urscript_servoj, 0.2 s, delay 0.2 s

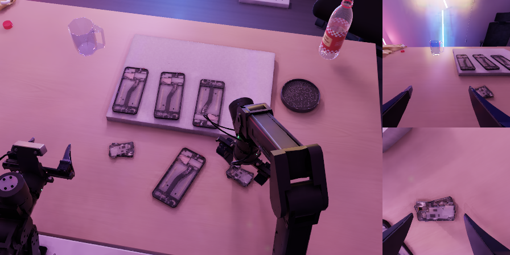R joints 22 106 73 -55 2 52, 311 -180 27, -1 0 -100, -52 -86 0, 80. L joints 3 0 -1 -3 2 1, 247 301 132, 99 0 -12, 0 -100 -2, 88. Camera -227 -137 1066, 53 9 -84, 17 -99 0
servoj([0.3775, 1.8505, 1.2823, -0.9543, 0.0339, 0.9085]) # right
rq_move(23) # right
servoj([0.0467, 0.0071, -0.0153, -0.0593, 0.0311, 0.0228]) # left
rq_move(0) # left

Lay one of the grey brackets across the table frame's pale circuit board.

servoj([0.3805, 1.8681, 1.2634, -0.9175, 0.0341, 0.9056]) # right
rq_move(22) # right
